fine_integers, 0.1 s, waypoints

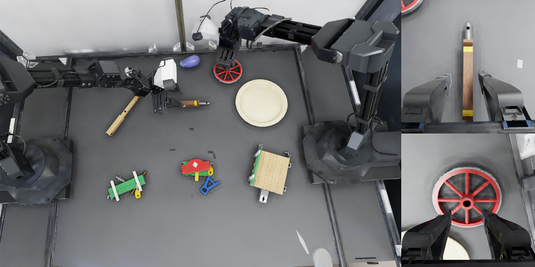R 333 -154 55, 0 -1 -100, 93 -37 0, 39. L 209 18 51, 0 -68 -73, -100 1 0, 36. Camera -162 -30 810, 31 -1 -95, -6 -100 -1
33268,-15355,5545,25938,17604,-153,3869,20893,1765,5061,17798,-17921,7016,3559

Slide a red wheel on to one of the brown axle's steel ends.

33068,-15342,4345,26015,17569,-93,3826,20862,1266,4061,17748,-18001,7007,3608
